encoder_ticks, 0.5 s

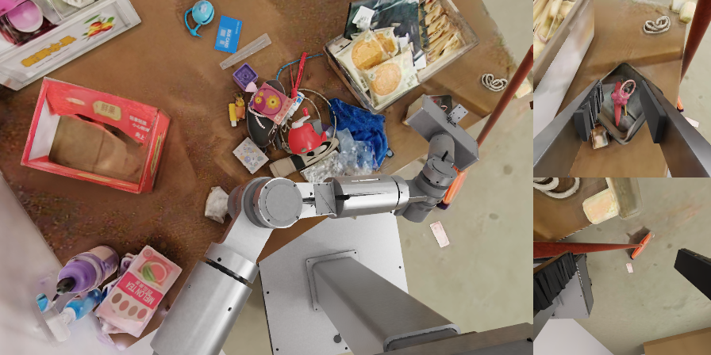R joints 121 -61 -71 -101 9 140 -9, 412 -525 82, -3 0 -100, 2 -100 -1, 96. L joints 20 110 27 -54 -43 46 -70, 431 -232 88, 44 -53 -73, -77 -64 0, 35. Camera 342 293 960, 0 -8 -100, -16 -98 8
3425,1356,1241,895,2151,3647,1949,96,2273,3295,2360,1434,1558,2567,1248,35

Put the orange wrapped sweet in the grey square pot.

3425,1356,1241,895,2151,3647,1949,96,2252,3280,2399,1301,1556,2735,1028,33
